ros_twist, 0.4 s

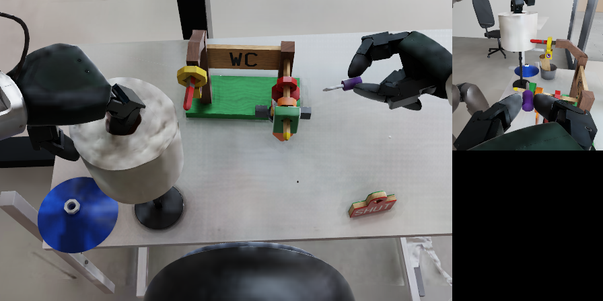R 380 -144 202, -23 94 -25, 97 24 -1, 12, tips -13 77 129, -13 98 127, -50 44 61. L 262 170 267, -22 -8 -97, 49 -87 -4, 38, tips 29 62 122, 32 109 128, 53 42 46. Camera -8 5 766, 46 3 -89, 1 -100 -3

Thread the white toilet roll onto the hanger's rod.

right_twist: {linear: {x: 0.000, y: 0.000, z: 0.000}, angular: {x: 0.00, y: 0.00, z: 0.00}}
right_gripper: {position: 0.000}
right_thumb: {thumb_x: 0.000, thumb_y: 0.000, thumb_z: 0.000}
right_index: {index_x: 0.000, index_y: 0.000, index_z: 0.000}
right_middle: {middle_x: 0.000, middle_y: 0.000, middle_z: 0.000}
left_twist: {linear: {x: 0.007, y: 0.003, z: -0.039}, angular: {x: -0.02, y: 0.00, z: -0.03}}
left_gripper: {position: 0.000}
left_thumb: {thumb_x: 0.000, thumb_y: 0.000, thumb_z: 0.000}
left_index: {index_x: 0.000, index_y: 0.000, index_z: 0.000}
left_middle: {middle_x: 0.000, middle_y: 0.000, middle_z: 0.000}
